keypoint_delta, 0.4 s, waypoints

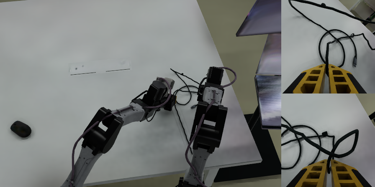R 295 1254 851, 14 86 49, 97 0 -26, 3. L 140 1282 864, 60 55 58, 80 -33 -51, 3. Camera 1326, 0 82 57, 100 0 0

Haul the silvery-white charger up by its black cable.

R505522475504502498495502501 L481495526473502527478495520
